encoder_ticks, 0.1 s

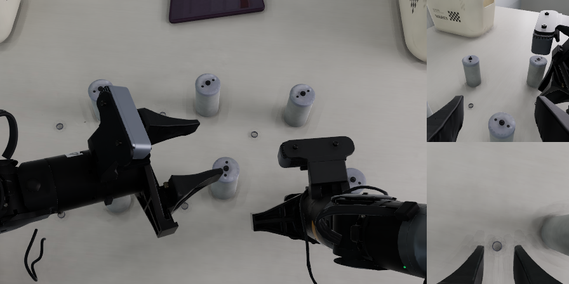R joints 43 93 -31 -51 19 84, 246 -151 36, 43 4 -90, 9 -100 0, 27. L joints -31 102 -32 44 -54 -15, 276 -8 143, 37 -88 -30, -92 -38 -3, 63. Camera -2 -6 701, 46 -3 -89, -1 -100 3
2536,3100,1699,1472,2261,3004,27,1693,3210,1683,2551,1436,1875,63

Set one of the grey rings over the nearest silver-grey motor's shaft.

2533,3105,1695,1464,2259,3009,27,1684,3240,1669,2568,1408,1859,62
